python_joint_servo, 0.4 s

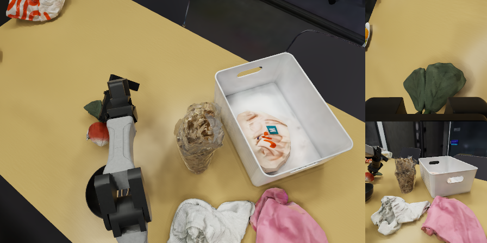R joints 42 141 117 -23 -27 30, 376 468 63, 15 74 -65, 44 -64 -63, 15. Camera 157 4 863, 39 24 -89, 51 -86 -1
arm.servo_j([0.733, 2.454, 2.036, -0.397, -0.468, 0.526])
arm.gripper.move(0.015)

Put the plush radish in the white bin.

arm.servo_j([0.639, 2.043, 1.911, -0.603, -0.438, 0.439])
arm.gripper.move(0.000)
